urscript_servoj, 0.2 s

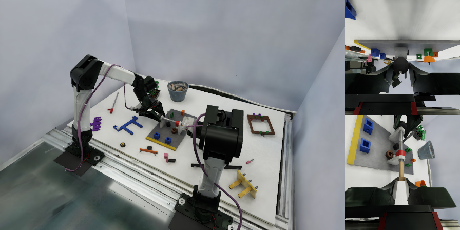R joints 11 88 30 24 -52 -77, 326 -123 77, 34 87 -35, 72 0 69, 23. L joints -19 109 73 -44 29 -111, 335 75 67, -1 -51 -86, 100 0 -1, 46. Camera -290 -340 692, 68 37 -63, 47 -88 -1
servoj([0.1957, 1.5424, 0.5182, 0.4164, -0.9126, -1.3359]) # right
rq_move(187) # right
servoj([-0.3307, 1.9102, 1.2809, -0.7684, 0.5010, -1.9409]) # left
rq_move(122) # left

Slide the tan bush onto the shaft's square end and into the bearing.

servoj([0.2277, 1.5519, 0.5164, 0.4561, -0.8919, -1.3090]) # right
rq_move(255) # right
servoj([-0.3462, 1.9139, 1.2837, -0.7543, 0.5080, -1.9392]) # left
rq_move(252) # left
